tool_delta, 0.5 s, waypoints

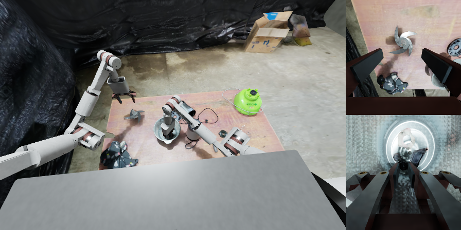R -29 765 292, 0 100 -1, 63 1 77, 18. L -295 614 463, -1 100 0, 100 1 9, 77. Base. Head -6 59. Camera 804, 0 86 51, 100 0 0

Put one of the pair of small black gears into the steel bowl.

R500500500500500500515 L500500500500500500501 B500500500 E500500
